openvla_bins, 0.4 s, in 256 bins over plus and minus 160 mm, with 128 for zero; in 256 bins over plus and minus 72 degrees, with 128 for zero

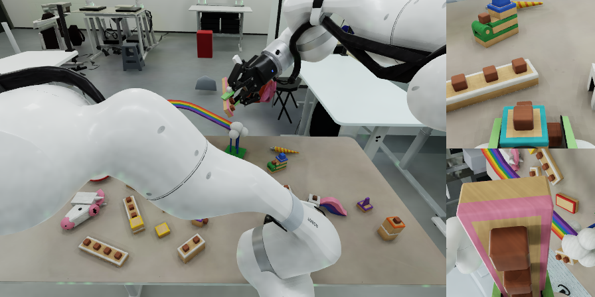R 16 -135 686, -72 69 -6, 49 57 66, 32. L 192 183 702, 24 -33 91, 97 18 -18, 43. Camera 584, 2 -79 -61

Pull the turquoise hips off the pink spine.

128 128 128 128 128 128 0 128 129 128 128 128 128 9
